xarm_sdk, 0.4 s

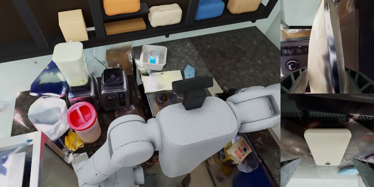R 278 -383 291, 68 3 -73, -4 100 0, 81. L 246 171 59, 96 -12 -27, -27 4 -96, 44. Camera -216 222 1168, 56 -15 -81, -25 -97 0
right.set_servo_cartesian([278.0, -382.5, 290.8, 179.7, 42.8, -178.0])
right.set_gripper_position(836)
left.set_servo_cartesian([245.6, 171.0, 58.8, -105.5, 0.2, -97.2])
left.set_gripper_position(457)

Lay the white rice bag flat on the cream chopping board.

right.set_servo_cartesian([277.9, -382.6, 290.9, 179.7, 42.9, -177.9])
right.set_gripper_position(850)
left.set_servo_cartesian([244.9, 171.0, 86.2, -105.3, 0.2, -97.3])
left.set_gripper_position(1)
